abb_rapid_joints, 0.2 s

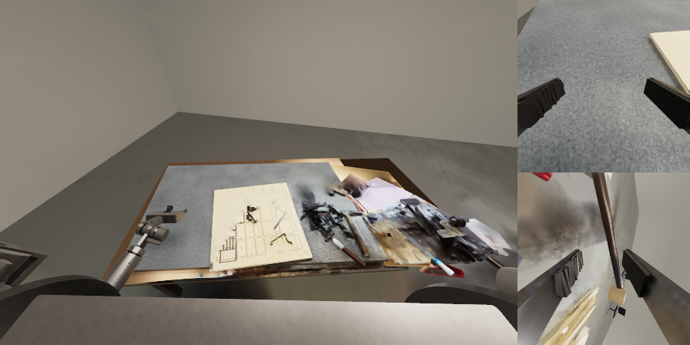R joints 25 -44 -52 -98 -7 72 24, 162 -1038 205, 6 -86 -51, 3 -51 86, 48. L joints 83 82 -94 -81 12 44 -18, 632 526 101, 74 -1 -67, 1 -100 3, 96. Torso joints 374. Base. Camera 60 1 977, 73 2 -68, 2 -100 0
T_ROB_R: MoveAbsJ [25.2,-44.0,-52.2,-97.6,-7.0,72.0,23.9], vmax, fine, tool0;
T_ROB_R: g_MoveTo 47.6;
T_ROB_L: MoveAbsJ [83.1,82.1,-94.3,-81.5,11.6,43.7,-18.0], vmax, fine, tool0;
T_ROB_L: g_MoveTo 96.0;
Set_torso [374.0];
Set_base [0.0,0.0,0.0];

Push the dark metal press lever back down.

T_ROB_R: MoveAbsJ [24.6,-45.7,-55.0,-91.7,-14.9,69.5,24.3], vmax, fine, tool0;
T_ROB_R: g_MoveTo 52.4;
T_ROB_L: g_MoveTo 95.9;
